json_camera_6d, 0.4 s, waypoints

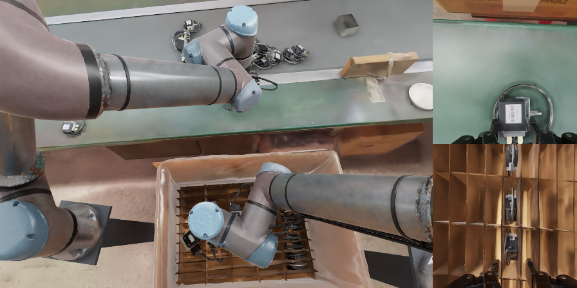R -3 272 763, 6 36 93, 9 92 -37, 36. L 72 -186 827, 4 36 93, -99 13 -1, 39. Camera 737, -6 -36 -93
{"right": {"position": [-0.003, 0.272, 0.763], "rotation": [0.994, -0.111, -0.023, 0.095, 0.925, -0.368], "gripper": 0.036}, "left": {"position": [0.072, -0.186, 0.827], "rotation": [0.126, 0.925, -0.358, -0.991, 0.131, -0.011], "gripper": 0.039}}

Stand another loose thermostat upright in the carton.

{"right": {"position": [-0.011, 0.212, 0.612], "rotation": [0.994, -0.106, -0.024, 0.090, 0.926, -0.367], "gripper": 0.052}, "left": {"position": [0.070, -0.194, 0.798], "rotation": [0.125, 0.926, -0.357, -0.991, 0.130, -0.011], "gripper": 0.000}}
